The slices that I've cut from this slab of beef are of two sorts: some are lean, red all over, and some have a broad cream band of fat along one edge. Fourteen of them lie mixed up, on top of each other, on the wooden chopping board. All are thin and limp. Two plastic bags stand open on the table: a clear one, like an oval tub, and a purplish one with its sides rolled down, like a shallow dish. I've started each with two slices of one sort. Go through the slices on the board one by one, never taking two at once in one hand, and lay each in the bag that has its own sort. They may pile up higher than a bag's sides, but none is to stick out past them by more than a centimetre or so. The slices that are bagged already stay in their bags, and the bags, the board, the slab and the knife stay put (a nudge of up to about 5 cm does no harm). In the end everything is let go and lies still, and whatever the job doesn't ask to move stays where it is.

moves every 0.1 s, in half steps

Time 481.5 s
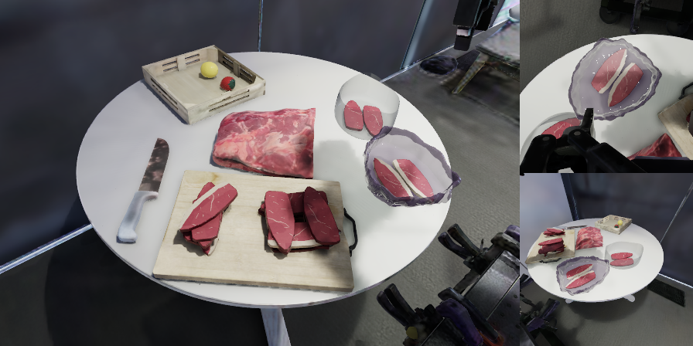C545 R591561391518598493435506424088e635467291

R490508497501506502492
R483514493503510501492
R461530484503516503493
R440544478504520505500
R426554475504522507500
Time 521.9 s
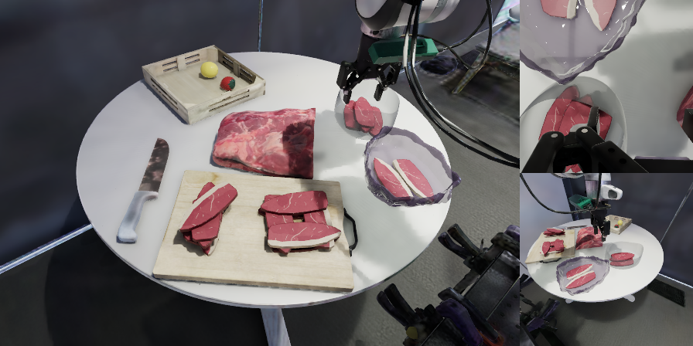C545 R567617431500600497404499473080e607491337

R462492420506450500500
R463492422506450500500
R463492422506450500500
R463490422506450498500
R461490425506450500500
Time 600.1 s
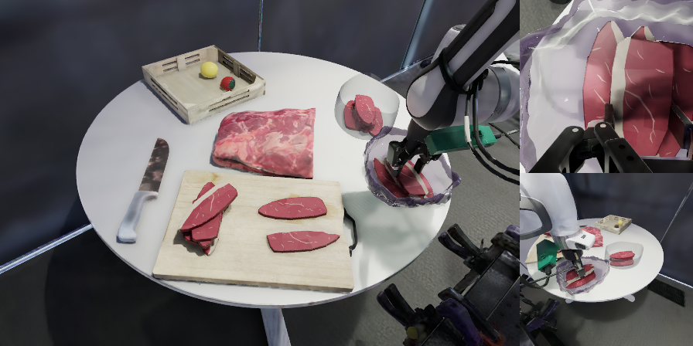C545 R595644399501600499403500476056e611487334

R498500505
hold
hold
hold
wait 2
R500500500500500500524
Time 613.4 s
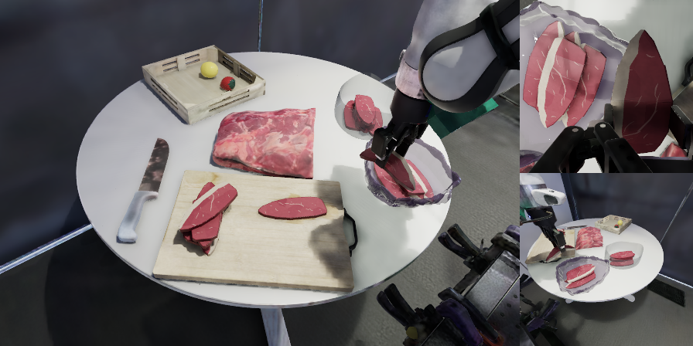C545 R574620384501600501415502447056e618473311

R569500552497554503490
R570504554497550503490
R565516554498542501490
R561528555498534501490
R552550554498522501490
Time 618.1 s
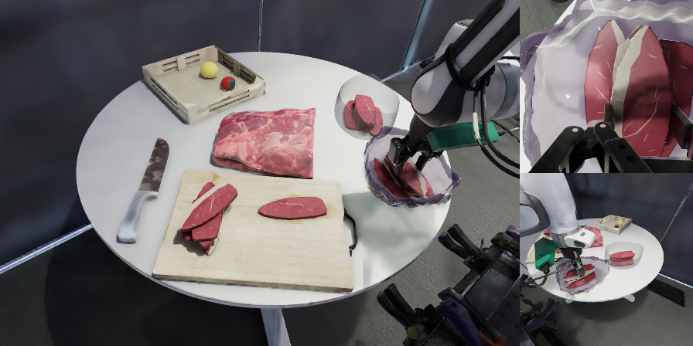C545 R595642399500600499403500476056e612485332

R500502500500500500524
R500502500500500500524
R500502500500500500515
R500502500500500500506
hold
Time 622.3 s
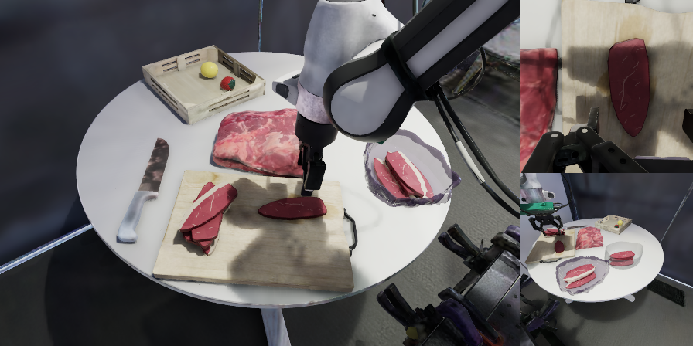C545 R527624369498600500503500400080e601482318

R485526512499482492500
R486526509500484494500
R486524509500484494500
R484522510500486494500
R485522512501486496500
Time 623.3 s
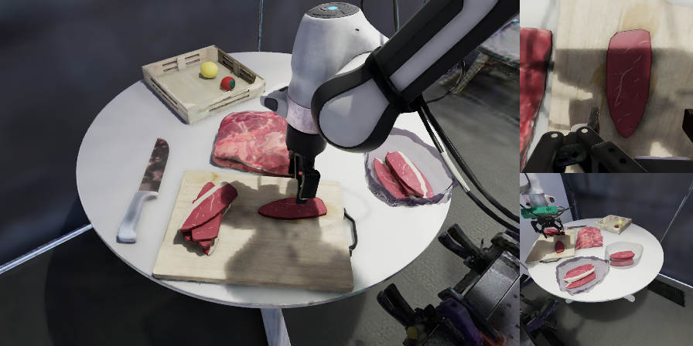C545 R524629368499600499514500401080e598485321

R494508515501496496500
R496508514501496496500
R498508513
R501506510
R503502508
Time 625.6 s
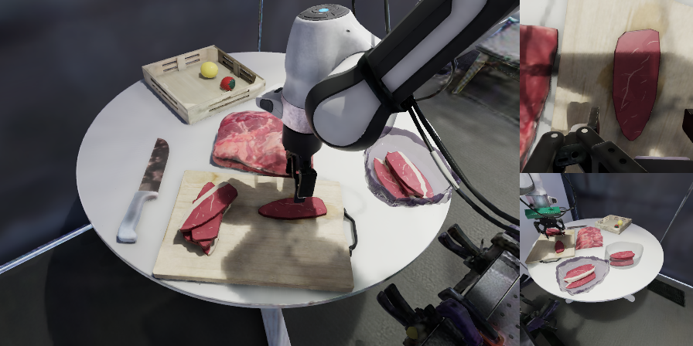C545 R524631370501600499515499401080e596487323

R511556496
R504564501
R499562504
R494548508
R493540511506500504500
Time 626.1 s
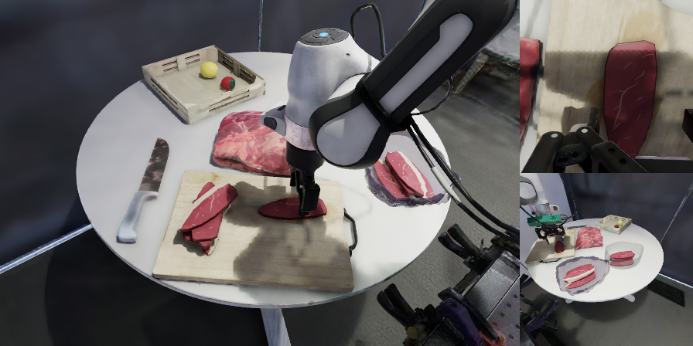C545 R526638368503600498515497401080e594490325

R492534513506500504500
R489534512506500504500
R489534512
R489534510
R489534510
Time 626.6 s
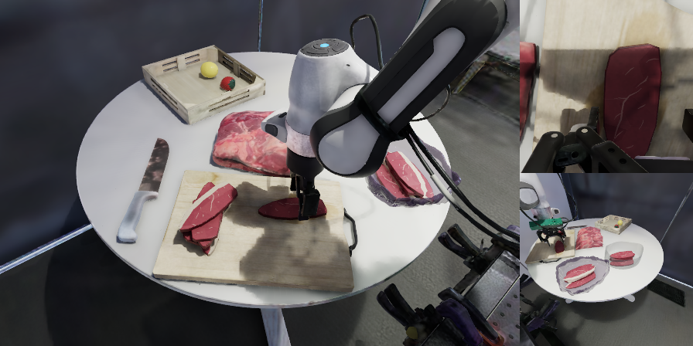C545 R527642368502600498515498401080e593492326

R487532513
R487526513
R486520513
R486516513
R486514513
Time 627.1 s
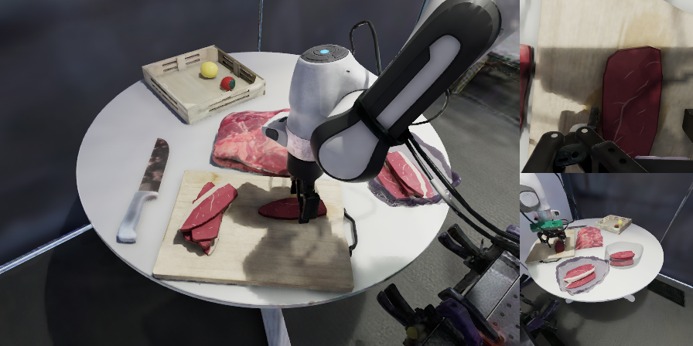C545 R527644368502600498515498401080e592493327

R486514513
R487514511
R490512508
R496506506
R498502505
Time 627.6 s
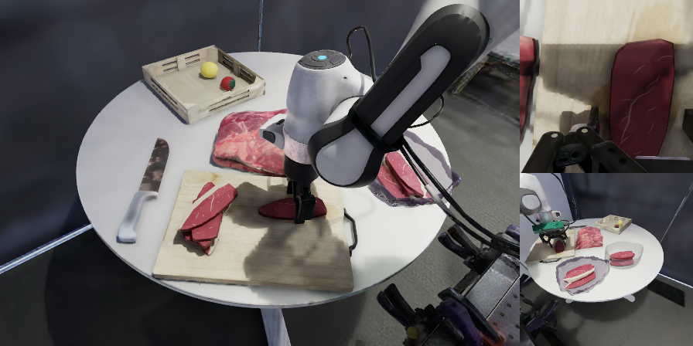C545 R525646369501600500515500401080e590494327

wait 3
R503498497
R503498497
R503498497
R503498497
R503498497
R503498497
R503498497
R503498497
R503498497
R503498497
R503498497
R503498497
hold
hold
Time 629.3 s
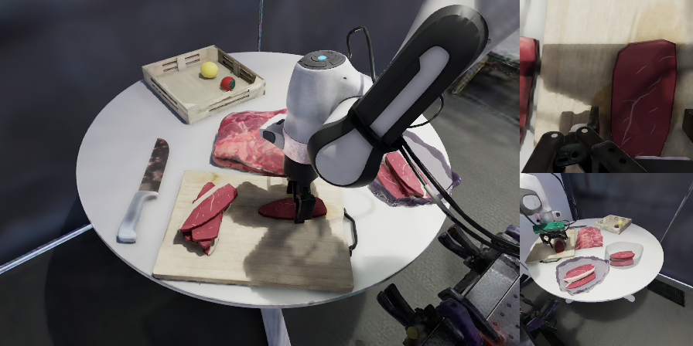C545 R525646369501600500515500401080e590495328

hold
R500496500
R500496500500500500460
R500496500500500500460
R500496500500500500460
R502498499500500500461
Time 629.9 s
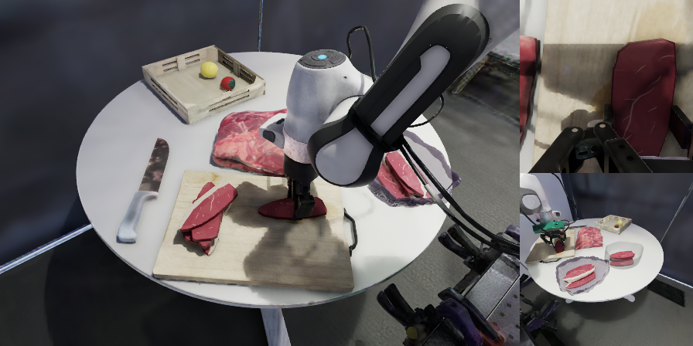C545 R525646369501600501515500401056e590494327

R502500499500500500471
R502500499500500500471
R500500500500500500471
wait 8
R500488500
R500476500
R500448500
R502424499
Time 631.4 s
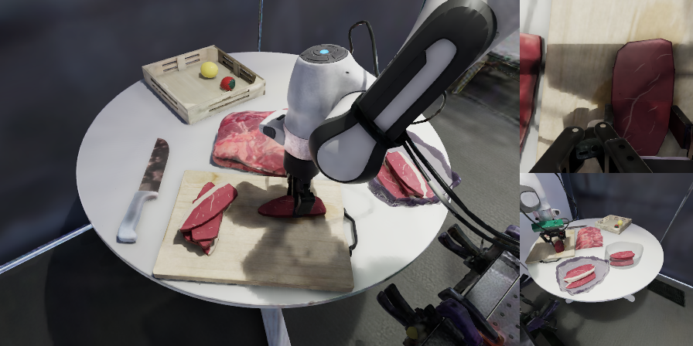C545 R525642370500600501515501401056e592492326

R504406499
R508396497497502497490
R510396499497508497490
R513398500496512499490
R517404507496522499490
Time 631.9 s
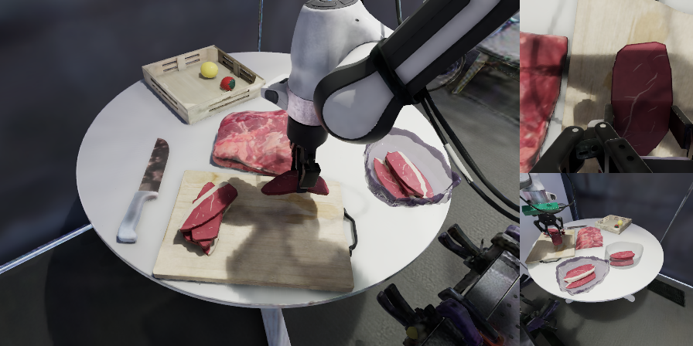C545 R526624372501600502512502401056e599483320

R522408514496528499490
R526418527496538501490
R531428536494544502490
R538444548494548502490
R541456558494552502490
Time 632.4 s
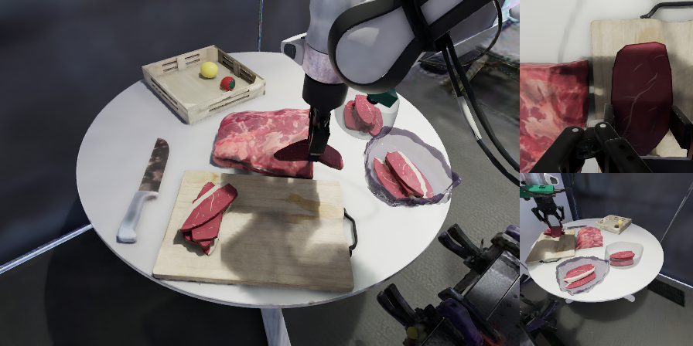C545 R532610380501600502488502401056e607478315

R542472566494554502490
R537482570494554502490
R534490573494554502490
R532496574494552502490
R529500577494552502490
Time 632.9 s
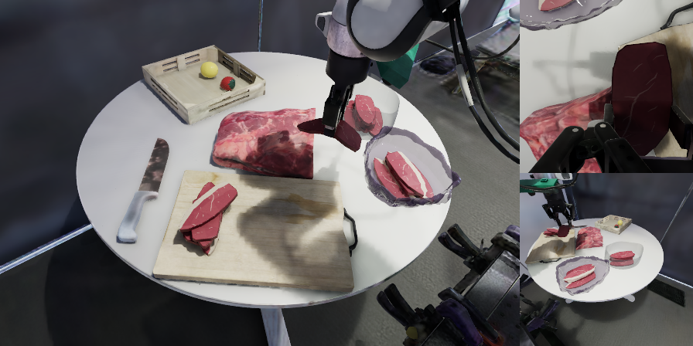C545 R544607394501600502456503410056e610477317

R527504579494554502490
R524508583494554502490
R525510584494554502490
R524512587492552503490
R524512587492552503490
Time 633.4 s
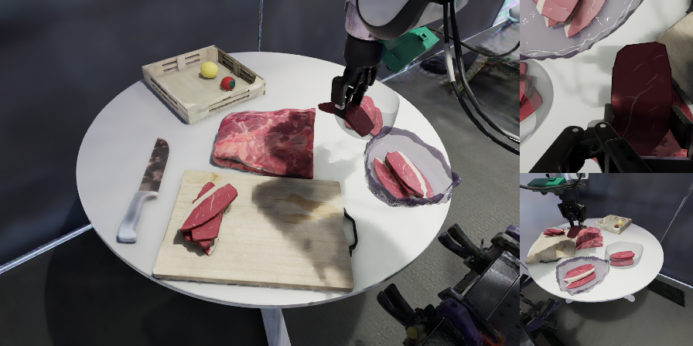C545 R554606408502600502429503430056e610479321

R524512589495552504490
R524512589495554504490
R524512587494554502490
R524512589494552502490
R522512590494552502490
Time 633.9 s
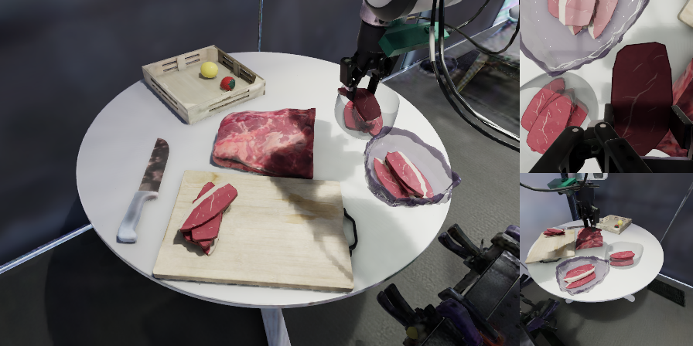C545 R563606424502600502409502458056e610483328

R523512591495552504490
R523514591495552504490
R524514593495552504490
R524514593494548502490
R522514594494546502490
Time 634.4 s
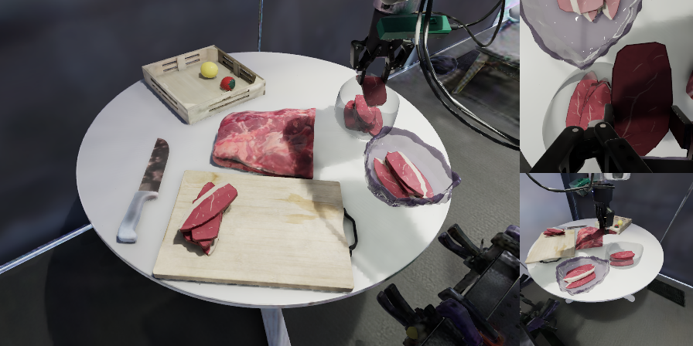C545 R574606439501600501401501490056e609488335

R520520595496538501490
R520524595497532503490
R519536593497524503490
R519546591495518504490
R514562582495510504490
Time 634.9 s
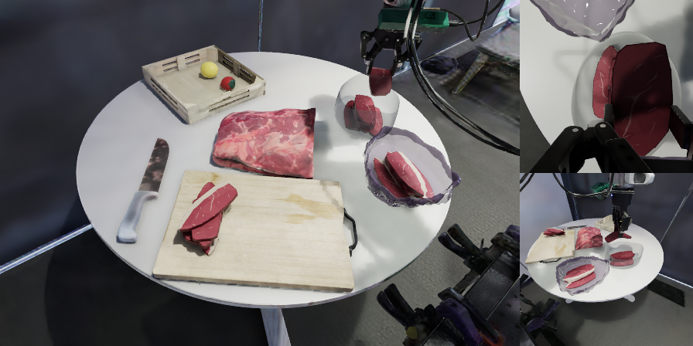C545 R583608453501600501400501508056e609497344

R509576575497506503490
R497592558
R488602546
R478602535497496503490
R472594531499494504490
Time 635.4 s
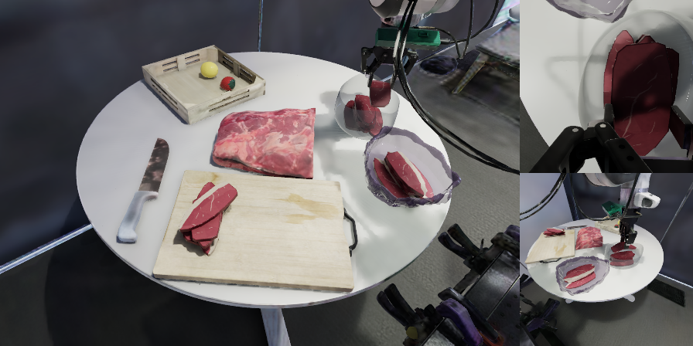C545 R588623460503600498401503512056e609507352

R469582528502494506490
R471558525503494508490
R472548522503496508490
R473542520503496508490
R473540520503494508490
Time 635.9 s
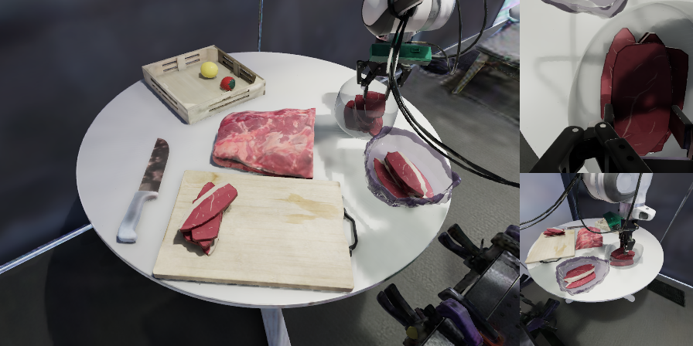C545 R587631460503600498401503512056e608513354

R472540518502494506490
R474540517502494506490
R474540517502494506490
R474538517503494508490
R474538517503496508490
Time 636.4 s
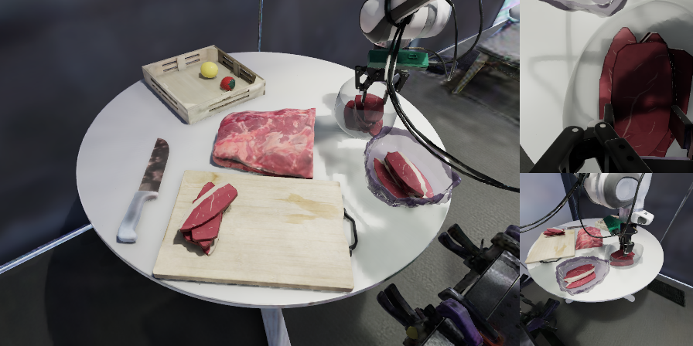C545 R587635461503600499401503512056e607515355

R474534517501496508490
R474528517500494506490
R474524517500494506490
R475520515502494506490
R475520513500494506490
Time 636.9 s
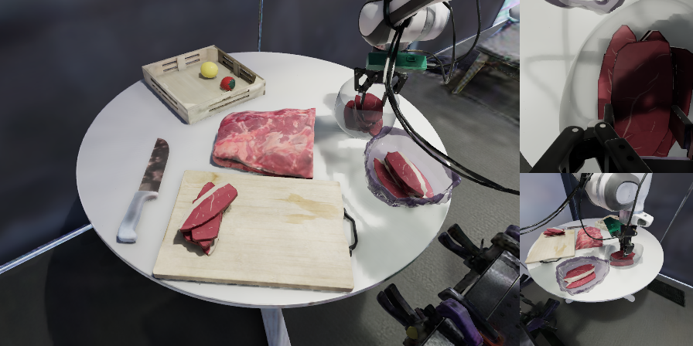C545 R587637461503600499401503512056e607517356

R475518513500494506490
R479518512502496506490
R486514509
R493508504
R497502503
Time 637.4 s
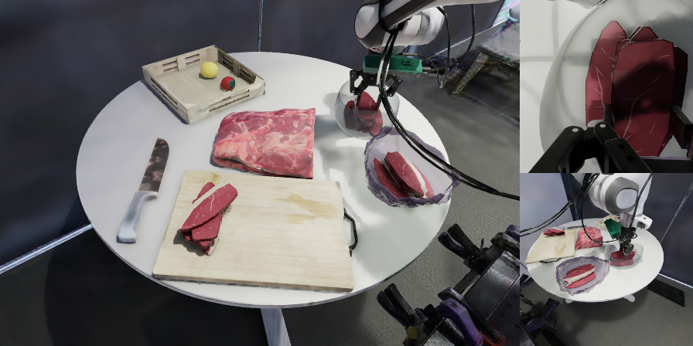C545 R584639463500600499401500510056e607519357

hold
R500496500
hold
R501498497
R501498496
R501498496
R501498496
R502498495
R503498497
R503498497
R503498497
R503498497
R503498497
R503498497
R503498497
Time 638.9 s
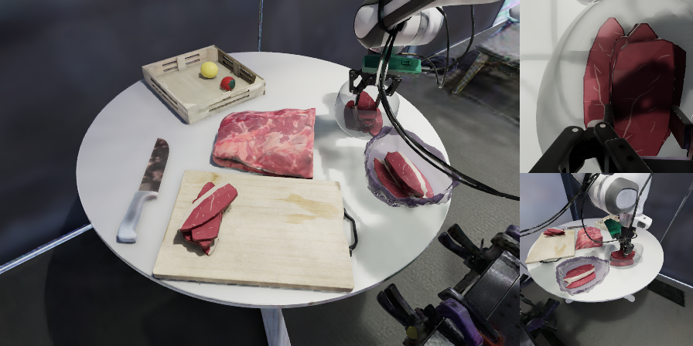C545 R584639463500600500400500510056e607520357

R502498495497500499524
R501498496498500501524
R501496496498500501524
R501496496498500501515
R501498496498500501506
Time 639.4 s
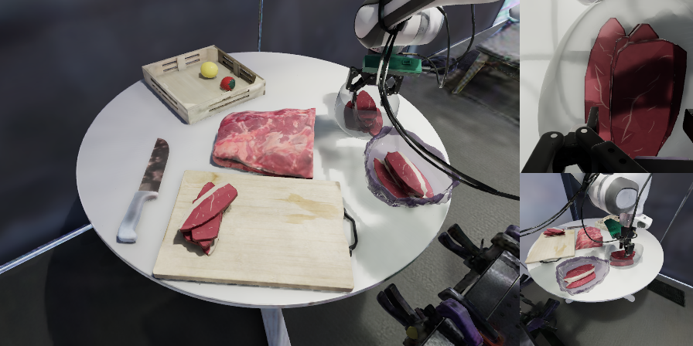C545 R584639463500600500400500510080e607519357

hold
hold
hold
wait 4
R500486500
R498476501
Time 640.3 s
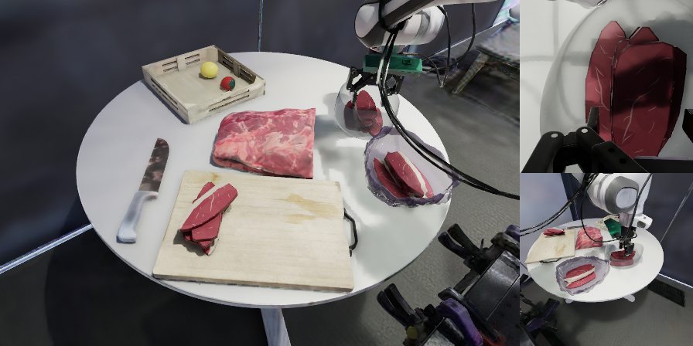C545 R584638462500600499401500510080e607518357

R496448499
R494426496
R487412486
R481408475
R469420458
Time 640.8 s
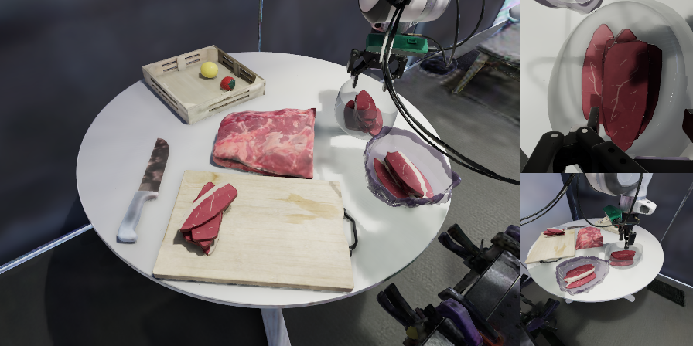C545 R581624462498600499400498509080e607511353

R458434447
R450456435500504494500
R446472430502506493500
R445486428502508493500
R449494431504510492500
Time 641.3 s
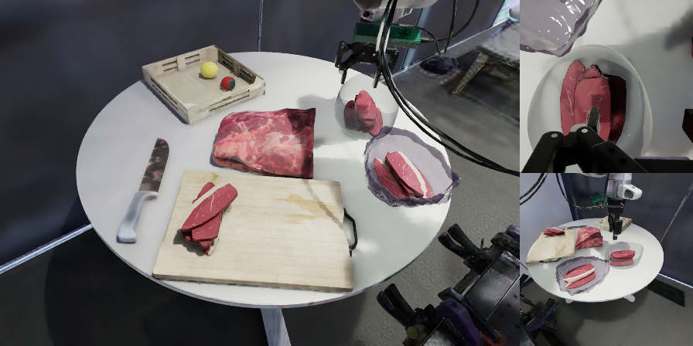C545 R568617449497600496401497510080e604502345

R449498437506514492500
R449500444508516493500
R448500446508516493500
R446500447509516495500
R446498447509516495500
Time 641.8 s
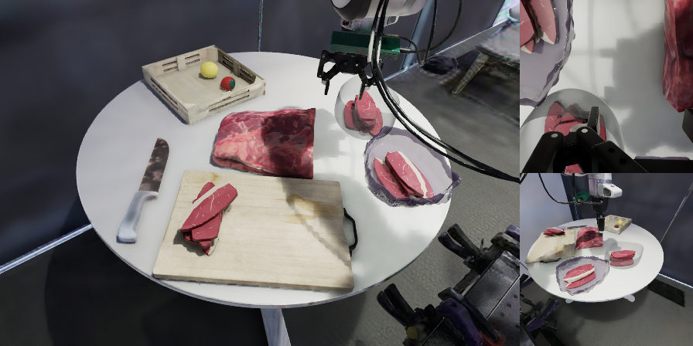C545 R556617435498600495402499518080e599497339

R444498449511516494500
R444496449511516494500
R443498450511516494500
R443498450511516494500
R443498452509518497500
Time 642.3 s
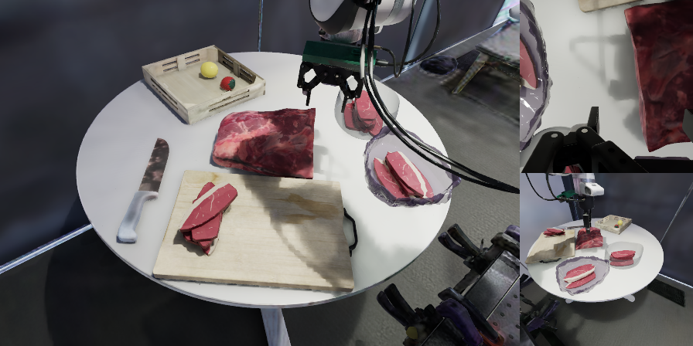C545 R543617422499600495404500526080e596494332

R441498453509518497500
R441498453509518497500
R439498453511516496500
R438498454511516496500
R436498454511516496500
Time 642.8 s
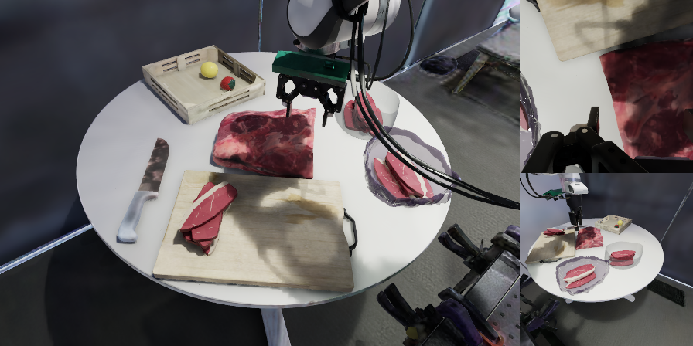C545 R531617409499600494406501535080e592492326

R436498454510516499500
R436498456510516499500
R436498456510516499500
R434498455510518499500
R431498454510518499500
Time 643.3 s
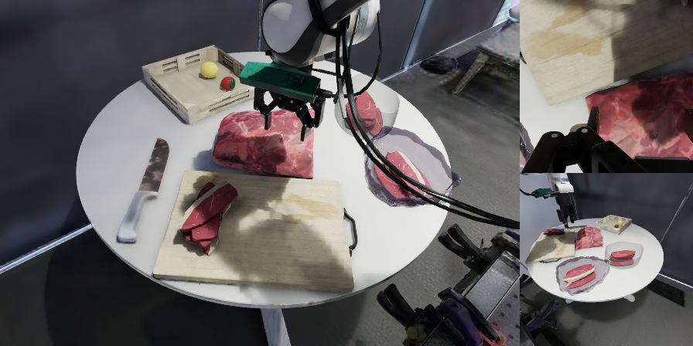C545 R518616396500600495410502543080e588492321

R429498455510518499500
R429498455510516499500
R428498457510516499500
R425498460510516499500
R423498461510516499500
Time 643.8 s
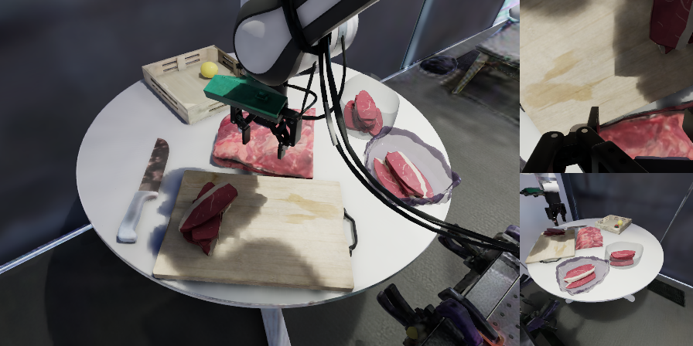C545 R508616384500600495414503550080e585492316

R419500462510516499500
R419504460510516499500
R417508461508514499500
R436512480508510497500
R440516485508508497500
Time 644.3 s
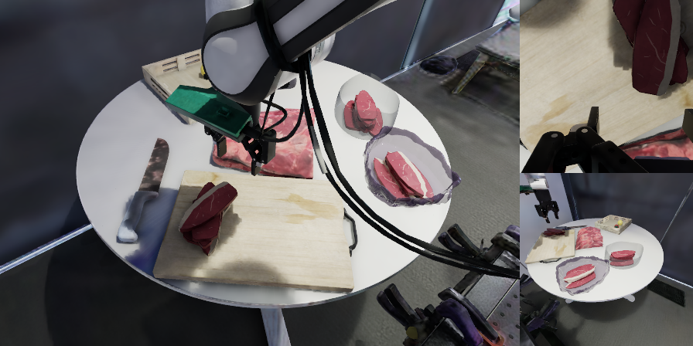C545 R495615371499600496418501557080e581492311

R444516490508508497500
R444516490507508496500
R452514495507506496500
R457516498507504496500
R460518501508504497500
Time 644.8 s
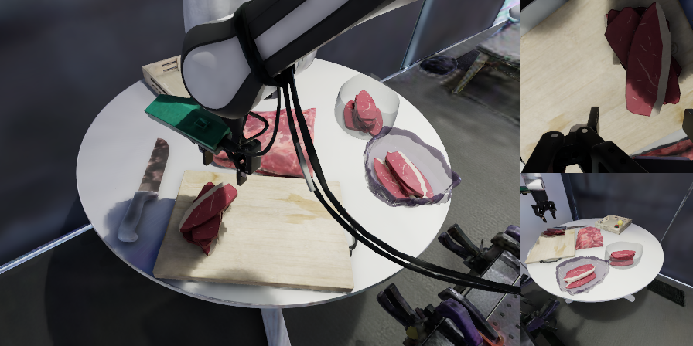C545 R489616366499600496419501559080e579495309

R463518502508504497500
R463516504508504497500
R463516504508504497500
R466516505506502498500
R466516505506502498500
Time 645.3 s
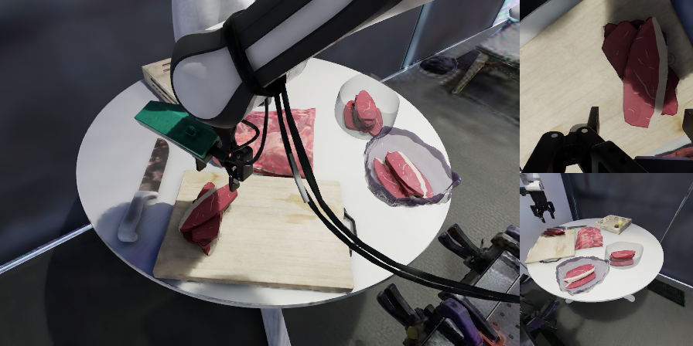C545 R486617363499600496420501560080e577496309

R468516505506502498500
R471514508507504496500
R474514511507504496500
R477512514508502497500
R481512517508502497500
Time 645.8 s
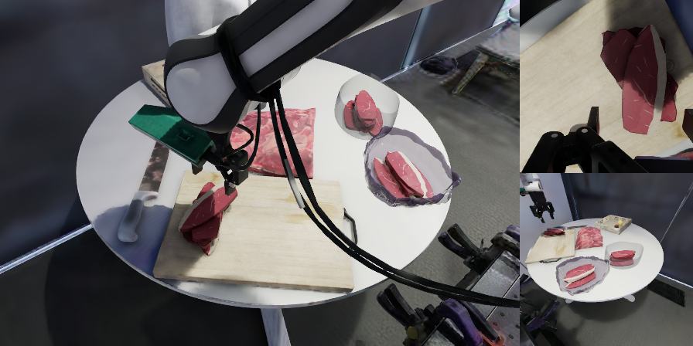C545 R485618362499600496420501560080e576497308

R481510519506502498500
R481510519506502498500
R482510517506502498500
R487508511
R492504507
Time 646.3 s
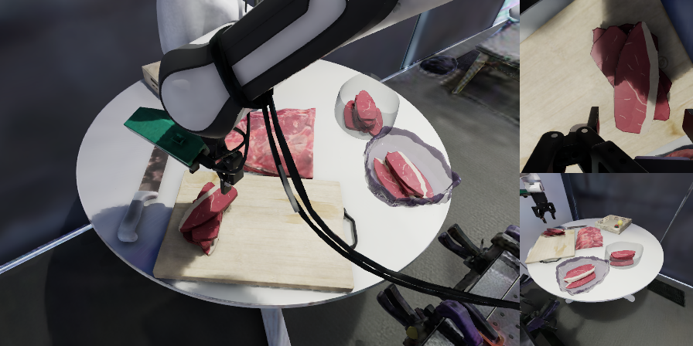C545 R482619364500600499420500561080e574499309

R496500501
hold
R502496499
R504496499
R504498499
R504498499
R504498499
R504498499
R504498499
R504498499
R503498497
R503498497
R503498497
R503498497
R503498497
R503498497
R502520495
